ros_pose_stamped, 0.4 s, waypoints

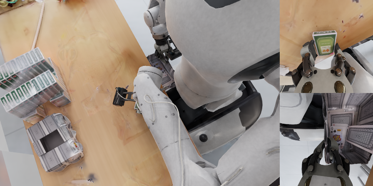R -22 -198 -77, 0 50 -87, 100 0 0, 7. L 195 -14 38, -4 -5 -100, -65 -76 6, 59. Camera 336 195 852, -16 -31 -94, -88 47 0
right_pose: {position: {x: -0.0223, y: -0.1984, z: -0.0775}, orientation: {x: -0.682, y: -0.684, z: -0.182, w: 0.185}}
right_gripper: {position: 0.0070}
left_pose: {position: {x: 0.1947, y: -0.0139, z: 0.0383}, orientation: {x: 0.938, y: -0.345, z: -0.009, w: 0.031}}
left_gripper: {position: 0.0592}

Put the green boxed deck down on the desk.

right_gripper: {position: 0.0000}
left_pose: {position: {x: 0.1974, y: -0.0035, z: 0.0391}, orientation: {x: 0.945, y: -0.325, z: -0.010, w: 0.033}}
left_gripper: {position: 0.0491}
